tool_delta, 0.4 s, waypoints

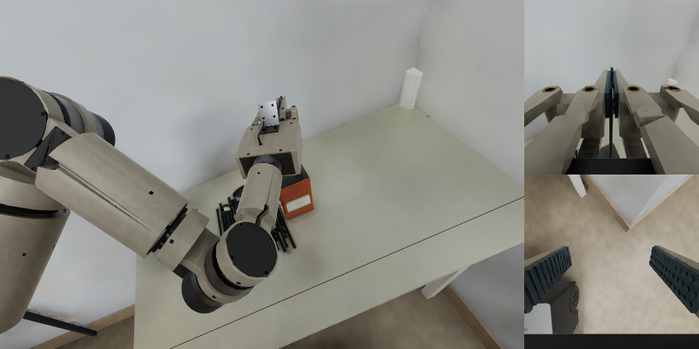R 460 841 -101, 14 95 29, 93 -2 -38, 76. L -30 279 393, 11 20 97, 99 -5 -11, 2. Base. Head 25 53. Camera 607, -18 75 63, 97 23 0

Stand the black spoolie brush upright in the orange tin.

R500500500 L408499516500500500498 B500500500 E500499
